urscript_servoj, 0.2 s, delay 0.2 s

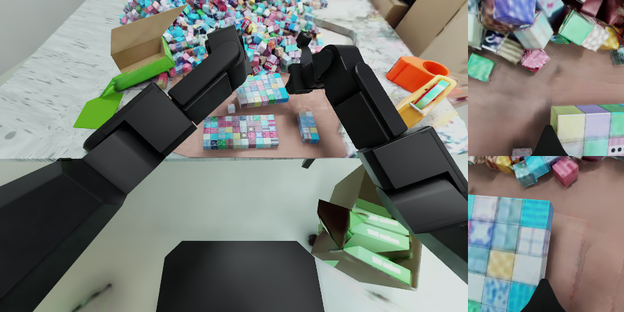R joints -37 19 29 -86 -42 -12 75, 665 -132 60, 46 34 -82, 33 -92 -20, 0. L joints 50 -3 -50 74 35 62 -79, 679 26 63, 41 -11 -91, 21 -95 21, 0. Torso joints 152. Base. Camera 218 25 442, 50 0 -87, 0 -100 0
servoj([-0.6432, 0.3354, 0.5102, -1.5044, -0.7323, -0.2042, 1.3115]) # right
rq_move(255) # right
servoj([0.8756, -0.0492, -0.8731, 1.2929, 0.6097, 1.0801, -1.3832]) # left
rq_move(255) # left
set_torso([0.152])
set_base([0.000, 0.000, 0.0000])

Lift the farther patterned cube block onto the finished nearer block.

servoj([-0.6333, 0.3302, 0.5161, -1.5509, -0.7169, -0.2390, 1.3148]) # right
servoj([0.8705, -0.0631, -0.8829, 1.3443, 0.6067, 1.0823, -1.4002]) # left
set_base([0.000, 0.000, -0.0001])
